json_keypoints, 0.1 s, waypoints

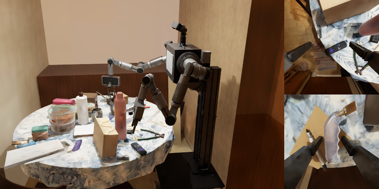R 525 -412 97, 1 1 -100, 93 -36 0, 47. L 387 407 177, 27 2 -96, -3 -100 -3, 92. Camera 477 1775 892, -10 -93 -34, -99 11 0
{"right": {"points": [524.3, -412.9, 217.2, 493.7, -399.7, 97.1, 556.4, -424.1, 97.3]}, "left": {"points": [355.1, 403.8, 292.4, 385.4, 350.7, 175.0, 388.7, 462.6, 178.6]}}

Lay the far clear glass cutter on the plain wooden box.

{"right": {"points": [523.8, -412.7, 233.6, 492.3, -399.1, 113.9, 554.4, -423.5, 113.4]}, "left": {"points": [354.4, 405.7, 291.5, 384.5, 352.7, 174.0, 387.8, 464.5, 177.7]}}
